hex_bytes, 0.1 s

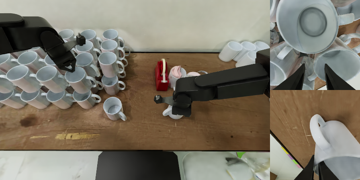R 200 507 178, 21 97 -12, 27 6 96, 7. L -272 389 335, -3 100 7, 67 7 -74, 36. Base. Camera 593, 0 87 50, 100 0 0

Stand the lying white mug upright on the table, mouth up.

8008008008038037F7ADA7FF808841800800800A5F800800800
